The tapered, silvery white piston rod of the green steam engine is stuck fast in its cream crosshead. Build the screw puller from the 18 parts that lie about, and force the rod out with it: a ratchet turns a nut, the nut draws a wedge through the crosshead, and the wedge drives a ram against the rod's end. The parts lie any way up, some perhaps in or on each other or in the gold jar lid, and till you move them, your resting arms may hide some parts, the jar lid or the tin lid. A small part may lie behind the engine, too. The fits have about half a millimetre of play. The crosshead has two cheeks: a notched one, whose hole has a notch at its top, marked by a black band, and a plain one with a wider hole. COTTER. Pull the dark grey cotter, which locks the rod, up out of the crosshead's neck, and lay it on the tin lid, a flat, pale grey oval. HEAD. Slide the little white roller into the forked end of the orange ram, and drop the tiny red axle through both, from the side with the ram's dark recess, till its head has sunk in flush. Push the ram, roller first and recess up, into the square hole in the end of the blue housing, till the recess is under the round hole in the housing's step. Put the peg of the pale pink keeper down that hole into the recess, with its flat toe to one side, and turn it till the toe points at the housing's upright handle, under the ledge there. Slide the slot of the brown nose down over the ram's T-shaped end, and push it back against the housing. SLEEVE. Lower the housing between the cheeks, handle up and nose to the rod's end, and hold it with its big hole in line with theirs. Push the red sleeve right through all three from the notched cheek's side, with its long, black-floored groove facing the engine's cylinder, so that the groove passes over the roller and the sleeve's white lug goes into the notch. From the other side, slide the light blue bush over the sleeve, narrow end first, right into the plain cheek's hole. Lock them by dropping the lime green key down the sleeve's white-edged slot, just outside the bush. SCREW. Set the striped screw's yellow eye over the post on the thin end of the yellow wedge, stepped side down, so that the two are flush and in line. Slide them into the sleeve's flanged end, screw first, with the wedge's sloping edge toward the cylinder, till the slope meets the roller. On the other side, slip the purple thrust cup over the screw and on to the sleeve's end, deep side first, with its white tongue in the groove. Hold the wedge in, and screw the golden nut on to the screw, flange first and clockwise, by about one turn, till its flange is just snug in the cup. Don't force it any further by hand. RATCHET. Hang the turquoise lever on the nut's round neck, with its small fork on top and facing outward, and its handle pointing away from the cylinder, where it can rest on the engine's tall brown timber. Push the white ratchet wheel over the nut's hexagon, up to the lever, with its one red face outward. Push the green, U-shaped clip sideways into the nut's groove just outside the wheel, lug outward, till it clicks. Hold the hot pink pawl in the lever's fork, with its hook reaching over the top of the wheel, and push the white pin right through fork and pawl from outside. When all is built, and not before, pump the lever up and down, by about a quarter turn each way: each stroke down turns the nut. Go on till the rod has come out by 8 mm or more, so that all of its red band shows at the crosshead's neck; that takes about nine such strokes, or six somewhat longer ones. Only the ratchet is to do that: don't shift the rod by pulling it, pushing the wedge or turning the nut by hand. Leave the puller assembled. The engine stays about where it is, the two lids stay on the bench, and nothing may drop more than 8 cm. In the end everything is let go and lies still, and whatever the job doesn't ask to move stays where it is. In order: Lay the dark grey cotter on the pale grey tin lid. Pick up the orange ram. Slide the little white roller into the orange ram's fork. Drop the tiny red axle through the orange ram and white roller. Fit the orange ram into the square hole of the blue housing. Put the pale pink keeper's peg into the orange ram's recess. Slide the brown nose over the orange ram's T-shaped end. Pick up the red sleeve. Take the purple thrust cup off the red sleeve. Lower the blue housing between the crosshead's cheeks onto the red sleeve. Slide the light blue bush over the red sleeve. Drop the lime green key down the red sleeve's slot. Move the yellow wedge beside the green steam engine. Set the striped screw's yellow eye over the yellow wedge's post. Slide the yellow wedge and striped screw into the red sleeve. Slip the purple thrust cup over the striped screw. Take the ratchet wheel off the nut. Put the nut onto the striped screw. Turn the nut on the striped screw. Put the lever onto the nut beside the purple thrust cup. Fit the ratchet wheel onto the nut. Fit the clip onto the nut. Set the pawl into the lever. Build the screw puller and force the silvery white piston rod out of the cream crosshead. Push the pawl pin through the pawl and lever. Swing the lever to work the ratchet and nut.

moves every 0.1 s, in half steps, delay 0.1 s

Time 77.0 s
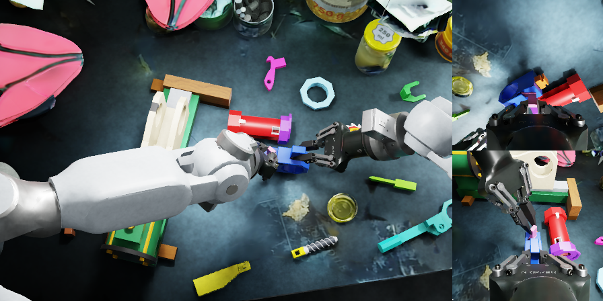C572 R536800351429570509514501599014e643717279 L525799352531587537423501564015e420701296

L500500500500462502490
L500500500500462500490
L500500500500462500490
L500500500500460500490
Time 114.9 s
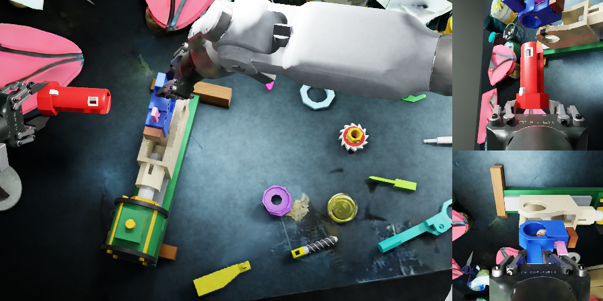C572 R475759369452587512476500403026e592664331 L425765367539568562499568427056e377686234

R503516492e484464497
R502508498
R500504500
R498508498e480472496
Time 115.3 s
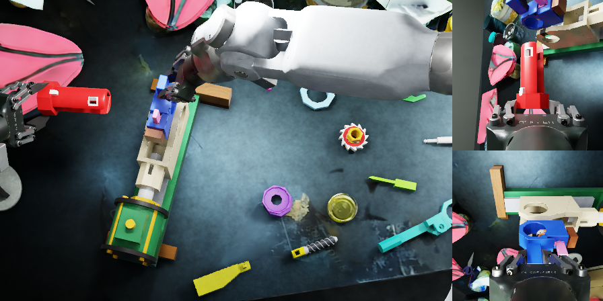C572 R475761369451587512476500403026e590660331 L425765367539568562499568427056e377686234

R498512498e476466496
R500506502
hold
hold
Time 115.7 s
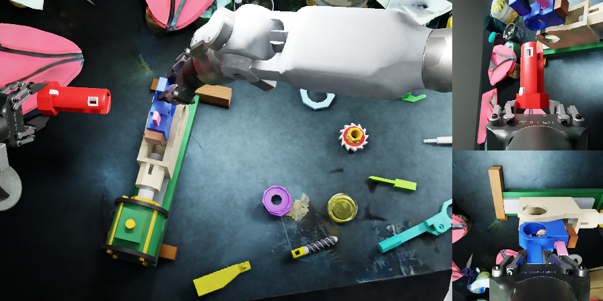C572 R475762368451587512476500403026e588657330 L425765367539568562499568427056e377686234

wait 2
R500514498
R500530498
R500542498
R498544498e480504504
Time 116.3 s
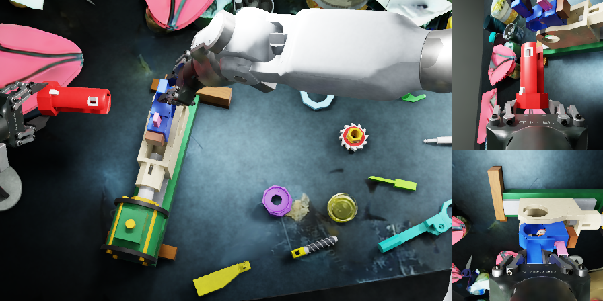C572 R475767368451587512476500403026e587658331 L425765367539568562499568427056e377686234

R500528500e480492502
R500522500
R500520504
R500526500
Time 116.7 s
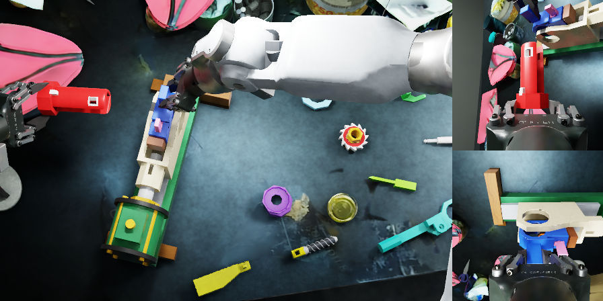C572 R475771368451587512476500403026e584659331 L425765367539568562499568427056e377686234

R500518500
R498514498
R498514496
R499518494
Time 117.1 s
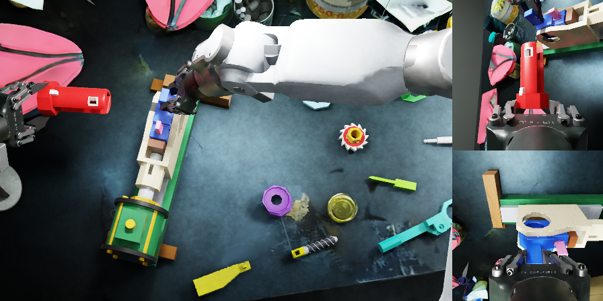C572 R475774368451587512476500403026e584661332 L425765367539568562499568427056e377686234

R498512496
R498512496
R498514496
R498512498
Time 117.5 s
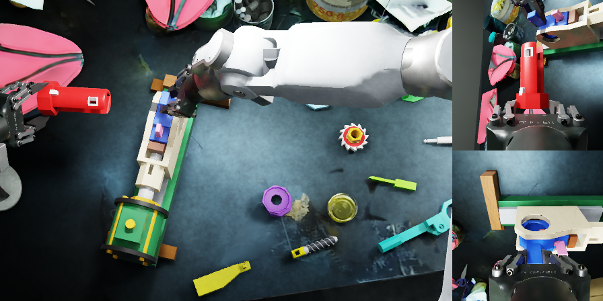C572 R475777368451587512476500403026e583662332 L425765367539568562499568427056e377686234

R498506498
hold
hold
L517524507500504502490
L533548517500508506490
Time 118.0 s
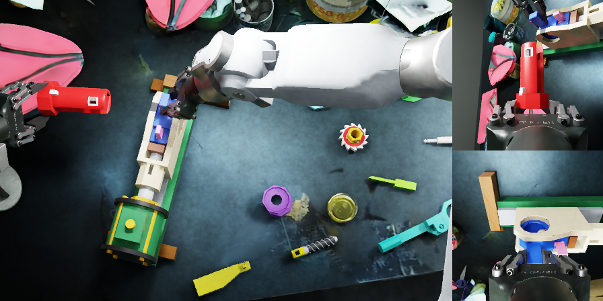C572 R475777367451587512476499403026e583662333 L425766368539568563498569427056e377687236

L537556515500510506490
L531554515500508504490
L525552514500506504490
L527548512500506504490
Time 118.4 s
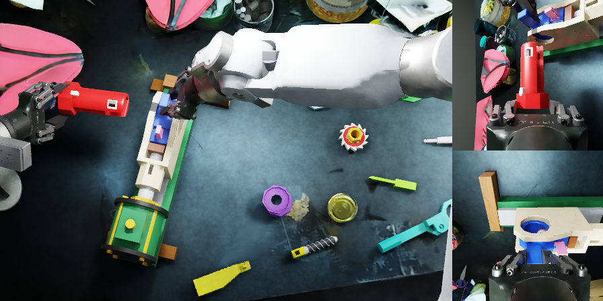C572 R475778367452587512476500403026e583663333 L432776371540569560491568428056e379690243

L517534509500504504490
L513528507500504504490
L511524507
L512522505500504502490
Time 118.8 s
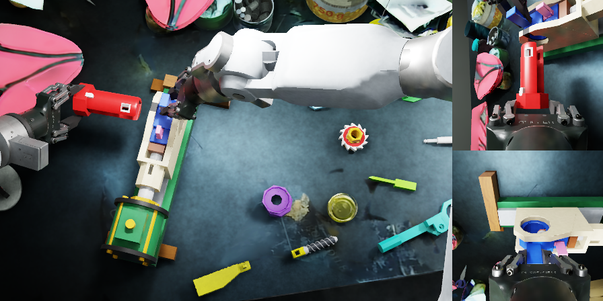C572 R475778367452587512476500403026e583663333 L437782373541570559487568428056e381692248

L508518505
L506514504
L506514502500502502490
L506514502
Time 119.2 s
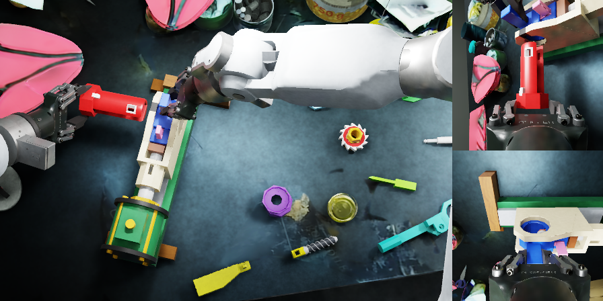C572 R475778367452587512476500403026e583663333 L439785374541570558486568428056e382693251

L506514502500502502490
L504512500
L502506500
hold
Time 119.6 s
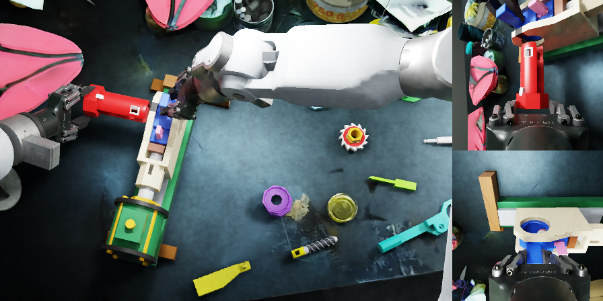C572 R475778367452587512476500403026e583663333 L440787374541570558484568428056e382694253

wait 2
L506502499
L512502497500502500490
L519500494
L519500494
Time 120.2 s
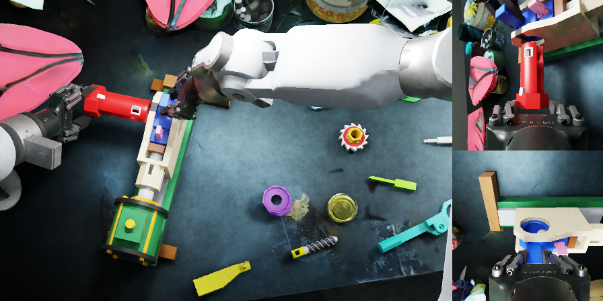C572 R475778367452587512476500403026e583663333 L441787374541570558484568428056e382694253

L516500495
L514502495
L516502495
L519500494
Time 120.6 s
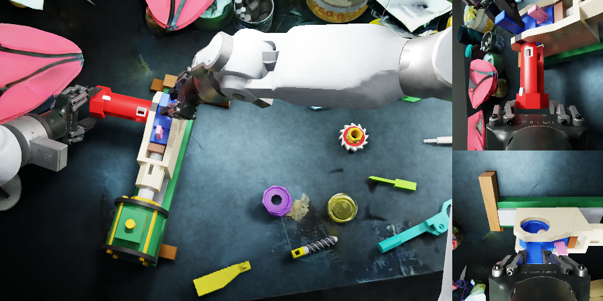C572 R475778367452587512476500403026e583663333 L443788374541570558484568428056e382694253

L519500494
L521500494
L518500496
L518500496
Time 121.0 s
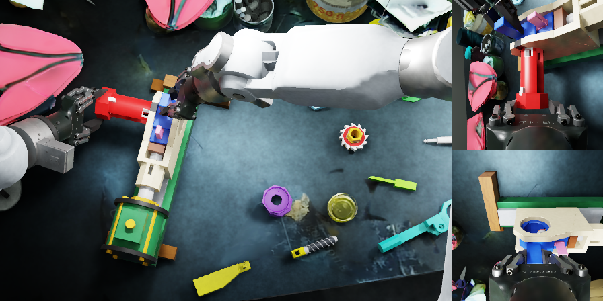C572 R475778367452587512476500403026e583663333 L446788373541570558484568429056e383695253

L512500495
L506500497
L504500498
L504500498
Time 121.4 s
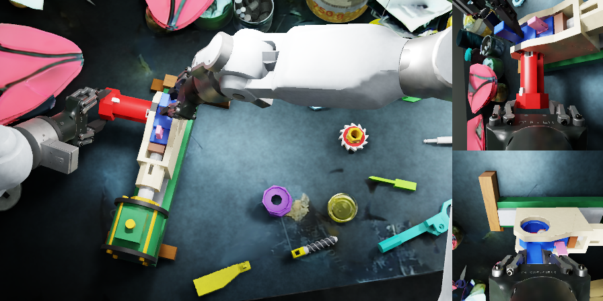C572 R475778367452587512476500403026e583663333 L447788373541570558484568429056e383695254

L504500498
L504500498
L504500498
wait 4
L510500497
L521500494502498500490
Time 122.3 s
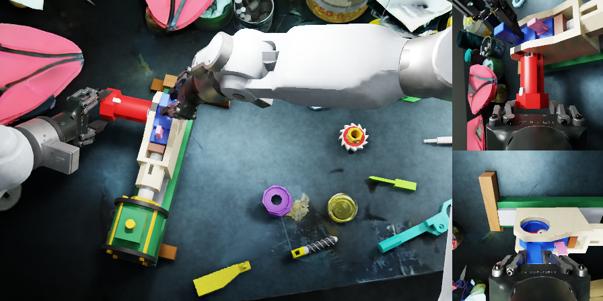C572 R475778367452587512476500403026e583663333 L448787373541570558484568429056e383695254

L527500492
L533500489
L523500494
L516500495
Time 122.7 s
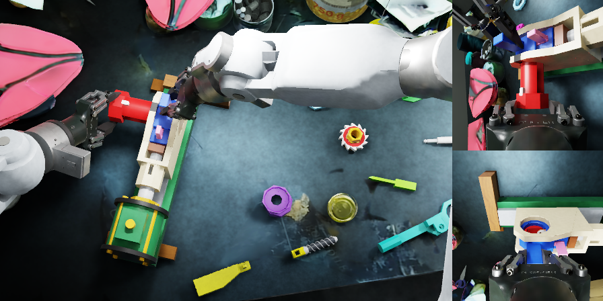C572 R475778367452587512476500403026e583663333 L452787371541570559484569429056e383695254

L518500496
L521500494
L529500492
L531500493
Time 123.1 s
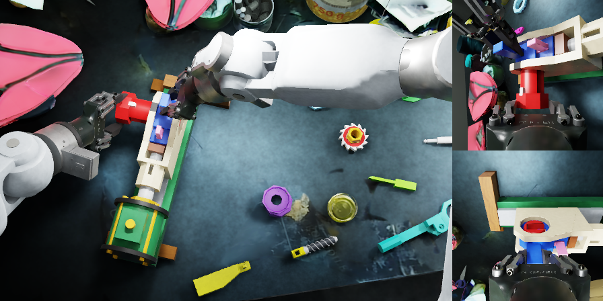C572 R475778367452587512476500403026e583663333 L456787371541570559484569429056e383696255

L527500494
L518500496
L516500495
L521500494
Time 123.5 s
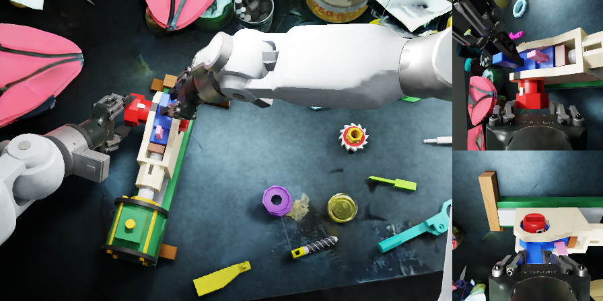C572 R475778367452587512476500403026e583663333 L461787370541570559484569429056e384696256

L516500495
L514502495
L516500495
L512500495
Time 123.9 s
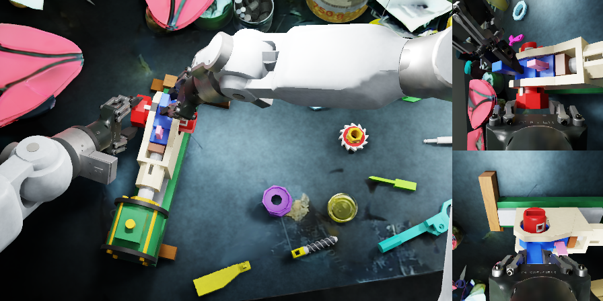C572 R475778367452587512476500403026e583663333 L463787369541570559484569429056e384697257

L512500497
L516500495
L512500497
L512500497
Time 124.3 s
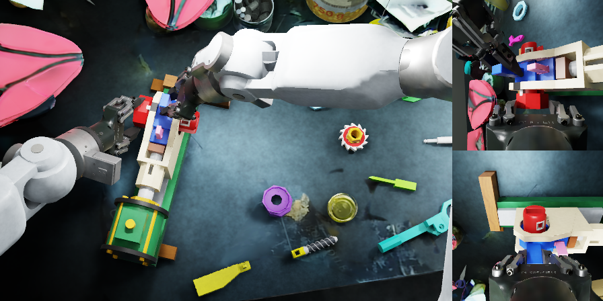C572 R475778367452587512476500403026e583663333 L464787369540570559485569429056e384697257

L512500497
L512500497
L512500497
L512500497
L512500497
L512500497
L512500497
L512500497
L512500497
L512500497
L512500497
L506502497
L500502498502502500490
L502502498500502500490
L504504498496500502490
L504502498498500500490
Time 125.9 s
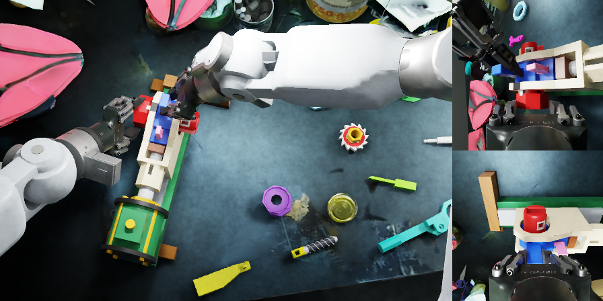C572 R475778367452587512476500403026e583663333 L464788369540570559484569429056e384697257

L504502500
L506500499502500498490
L506500499504502498490
L506500499
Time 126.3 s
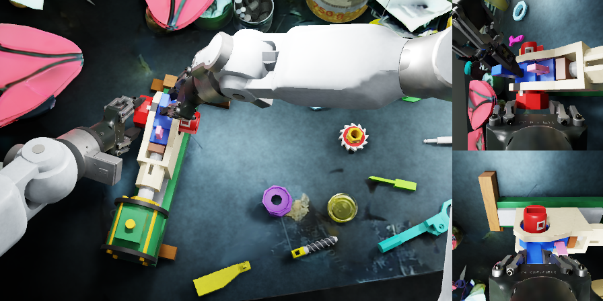C572 R475778367452587512476500403026e583663333 L465788369541569560484570430056e385697257

L500500498
L498502498498498502490
L498502498494498501490
L500502498
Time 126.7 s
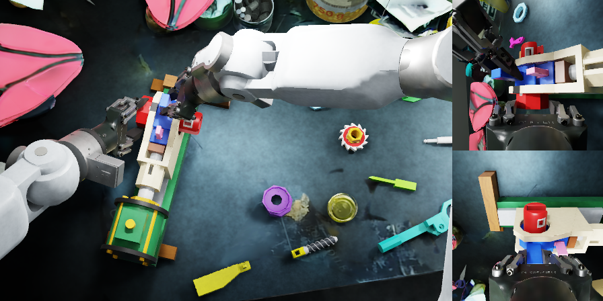C572 R475778367452587512476500403026e583663333 L465788369540570559484569429056e385697257

L500502500
L502502500502500500490
L502500500
L504500498504500498490
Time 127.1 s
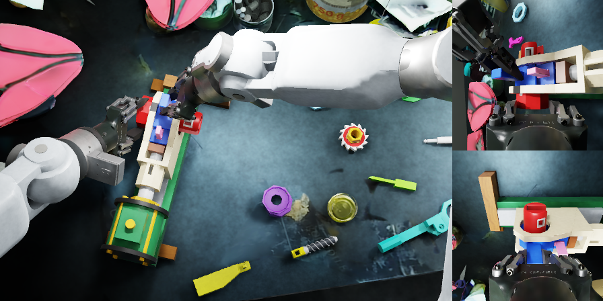C572 R475778367452587512476500403026e583663333 L465788369540570559484569429056e385697257

L504500498
L504500498
L504502498498500502490
L504502498
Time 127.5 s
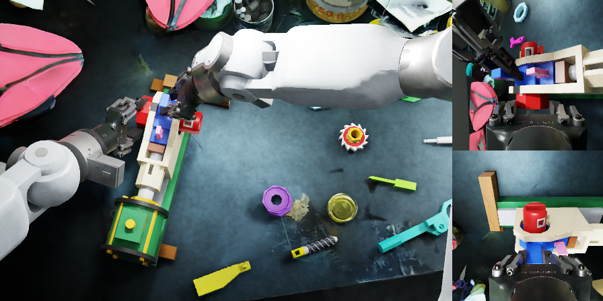C572 R475778367452587512476500403026e583663333 L465788369540569560484570430056e385697257

hold
hold
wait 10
R500500500500500500514
R500500500500500500511
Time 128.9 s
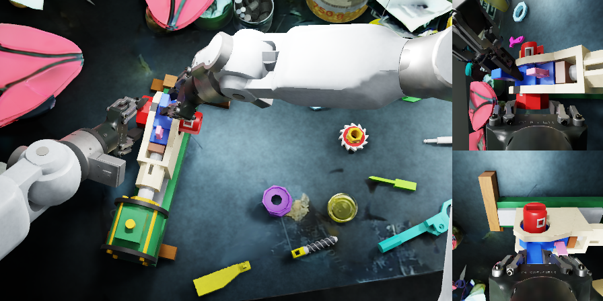C572 R475778367451587512476500403026e583663333 L465788369540569560484570430056e385697257

R500500500500500500509
R508506501
R508506501
R508504501
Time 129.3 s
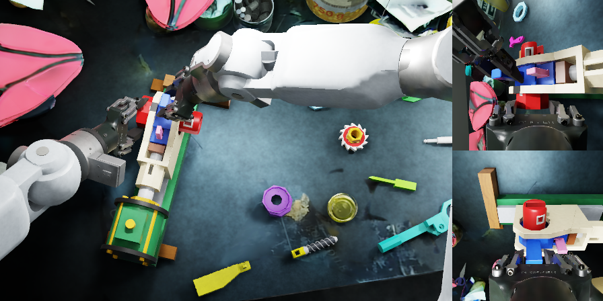C572 R474777367451586512476500403035e583663333 L465788369540569560484570430056e385697257

R504504498
R512484497
R522468496
R535450495502504500500
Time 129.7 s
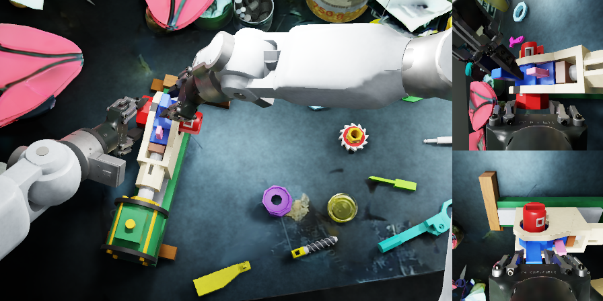C572 R476776367451587512476500403035e585661332 L465788369540569560484570430056e385697257

R545444492500506500500
R570484504500524502540
R593528520500544502540
R609560513498546500536e563526485
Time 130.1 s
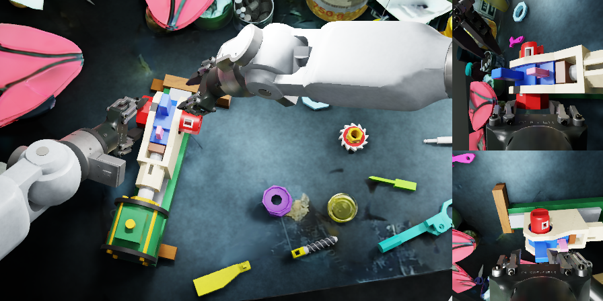C572 R487769370453586520463501407056e595657328 L465788369540569560484570430056e385697257

R607562511496544500517e557528485
R609560517498544500507
R607560517498542500500
R609562515496542500500
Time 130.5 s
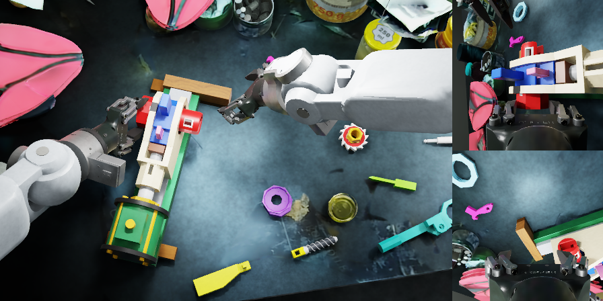C572 R512782375463586535432500427082e609664324 L465788369540569560484570430056e385697257

R609560519498542500500
R609560519498542500500
R609560517498544500500e546548478
R607558519498544500500e540550479
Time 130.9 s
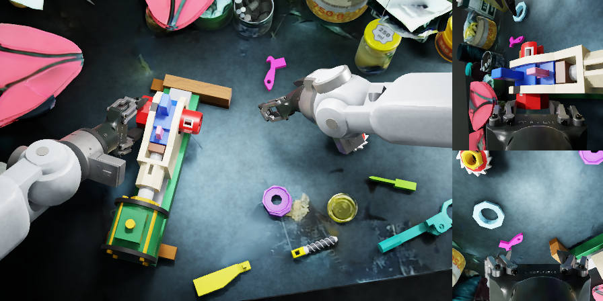C572 R531792380473586543415500447082e617670321 L465788369540569560484570430056e385697257

R601556520498544500500
R583542519500540500500
R565534515500534500500
R532518507500518500500
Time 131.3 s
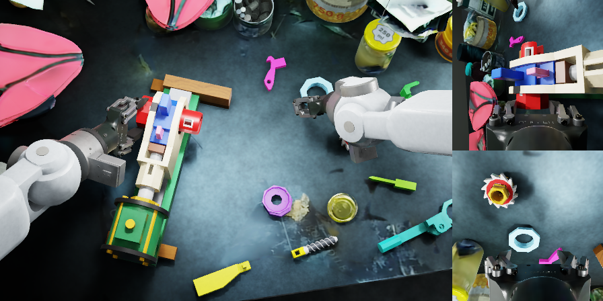C572 R550802384487587548403500475082e622677318 L465788369540569560484570430056e385697257

R510506503
hold
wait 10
R497522514
R496546526
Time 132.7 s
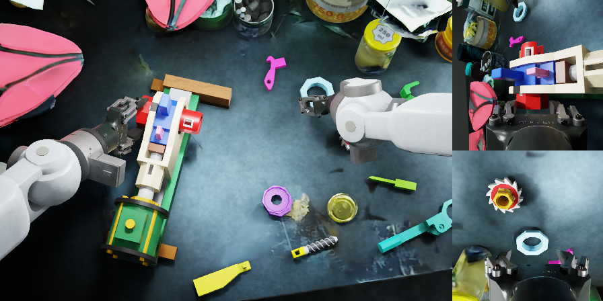C572 R553804385490587549402500480082e621680319 L465788369540569560484570430056e385697257

R496548526
R498538522
R497526518
R497522514
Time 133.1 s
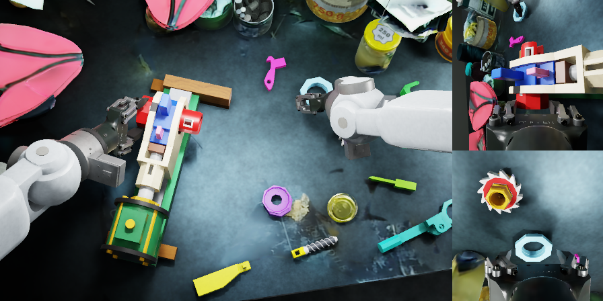C572 R552812389490587549402500480082e617684321 L465788369540569560484570430056e385697257

R497512508
R498504504
R496500502500500500460
R496500502500500500460
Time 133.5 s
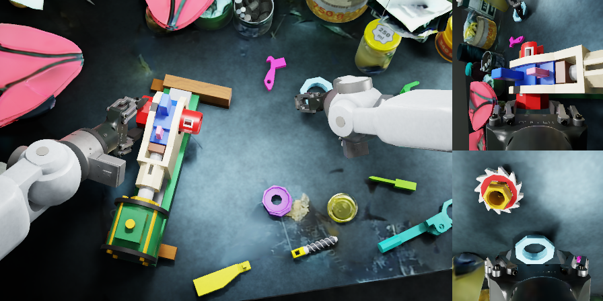C572 R552814390490587549402500480077e616685322 L465788369540569560484570430056e385697257

R498500500500500500460
R502500500500500500460
R500500500500500500460
R500500500500500500460
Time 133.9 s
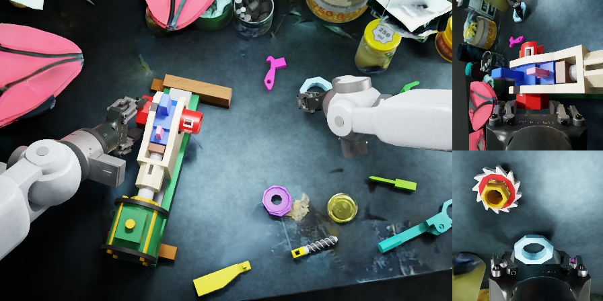C572 R552814390490587549402500480068e616685322 L465788369540569560484570430056e385697257

R500472500
R500444500
R498426504
R496426504
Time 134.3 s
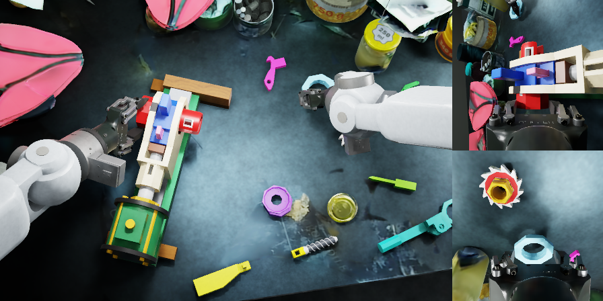C572 R552808390490587549402500480068e618682321 L465788369540569560484570430056e385697257

R498454502e521486484
R498482502e513500491
hold
hold
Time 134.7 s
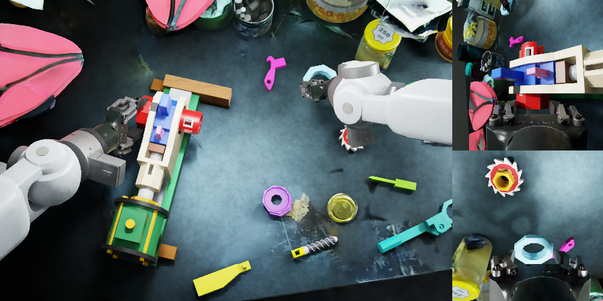C572 R552800390490587549402500480068e622679319 L465788369540569560484570430056e385697257

hold
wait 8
R475494488500504524490
R450488476500510548490
R443488465499514556490
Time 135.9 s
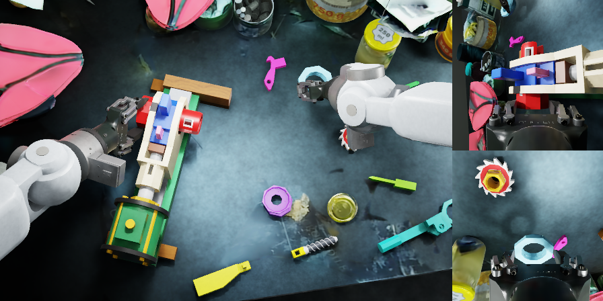C572 R548799389481585550402488482068e624680317 L465788369540569560484570430056e385697257

R435488460499514556490
R429486458499512556490
R427486456499512556490
R427486456499514556490
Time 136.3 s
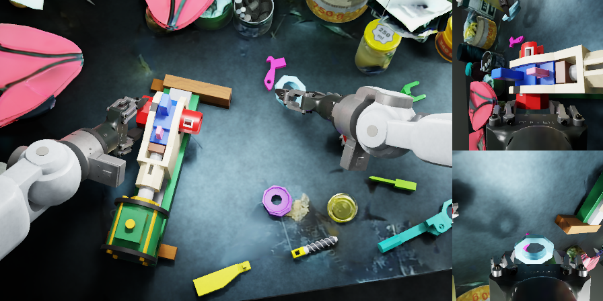C572 R534795382453570553414450490068e632687309 L465788369540569560484570430056e385697257

R427488456500512554490
R427488456500512554490
R427488456497512556490e495576484
R425490456497512556490e487586485
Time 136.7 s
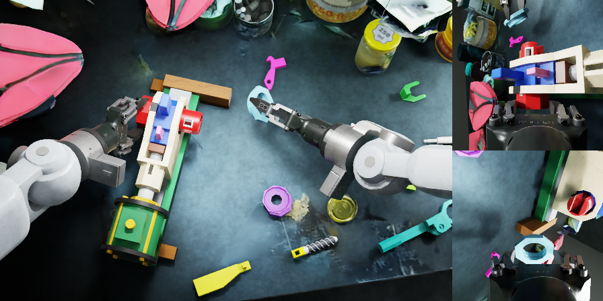C572 R519791374433546559441419496068e633698306 L465788369540569560484570430056e385697257

R431492460500514554490
R431492460500512554490
R433494460497512556490
R448496472498512548490
